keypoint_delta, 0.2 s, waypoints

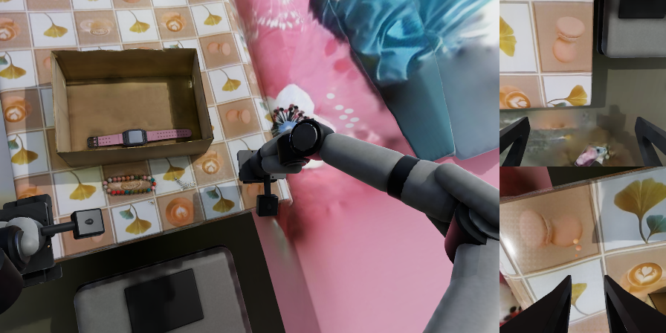R 208 729 194, -1 100 1, -99 -1 -11, 28. L -185 667 26, 3 100 -4, 28 -5 -96, 90. Camera 798, 26 93 27, 96 -27 0

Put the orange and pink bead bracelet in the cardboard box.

R506513497496501499505501501 L500500500499500504502500496
